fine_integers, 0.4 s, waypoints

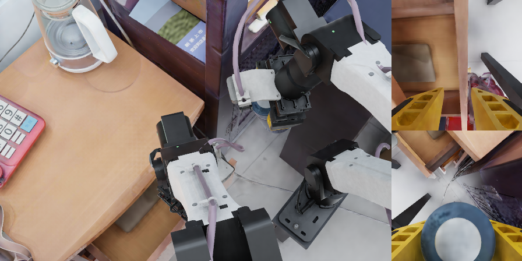R 175 -189 102, 26 9 -96, 78 -60 16, 63. L 178 36 -2, 0 3 -100, -100 2 0, 34. Camera 39 172 833, 25 -29 -92, -76 -65 0
17522,-18890,10168,27457,13776,4294,6295,17789,3616,-198,-21762,22302,319,3414

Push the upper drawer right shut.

17532,-18890,10156,27466,13771,4277,2193,11936,3288,-3436,-20833,22561,387,3360
